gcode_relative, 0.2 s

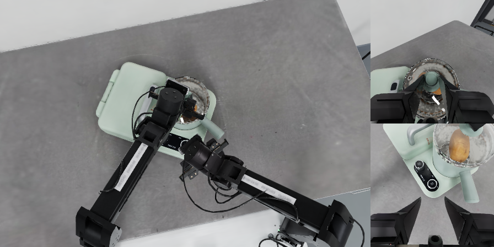R 290 -54 126, 44 21 -87, 44 -90 1, 56. L 467 -56 185, 61 -46 -65, -60 -80 0, 30. Camera 123 12 1120, 26 -5 -96, -20 -98 0

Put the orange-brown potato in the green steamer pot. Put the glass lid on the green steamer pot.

T1 G91 G1 X0.0 Y0.0 Z0.0 A0.0 B0.0 C0.0 S55.0
T2 G91 G1 X1.1 Y-0.8 Z0.7 A-0.2 B0.0 C-0.1 S0.0
